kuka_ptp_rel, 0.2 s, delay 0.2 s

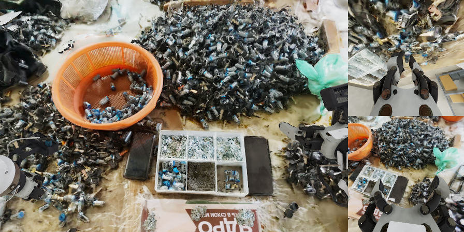R joints -69 -50 84 -136 -55 25 79, 456 -240 232, 81 14 -56, 15 -99 -2, 121. L joints -14 -23 25 -90 0 -12 -68, 402 406 62, -1 0 -100, -56 -83 1, 11. Camera 275 71 717, 41 -5 -91, -12 -99 0

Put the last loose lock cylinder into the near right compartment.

L: PTP_REL {A1 -0.09, A2 -4.76, A3 -0.70, A4 -4.41, A5 0.17, A6 1.44, A7 0.15}
L: GRIP(0.0)
